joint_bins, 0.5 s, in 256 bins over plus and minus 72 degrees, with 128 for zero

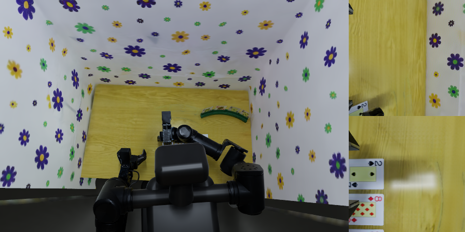R joints -21 -9 56 -88 -108 35 -89, 296 43 69, 5 1 -100, -2 -100 -1, 72. L joints 58 10 2 -142 7 30 -1, 244 223 149, 79 -11 -60, -12 -99 2, 107. Camera 20 12 1395, 30 -1 -95, -7 -100 -1

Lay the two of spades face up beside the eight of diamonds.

89 103 178 92 97 81 128 169 128 128 128 128 128 128 128 255
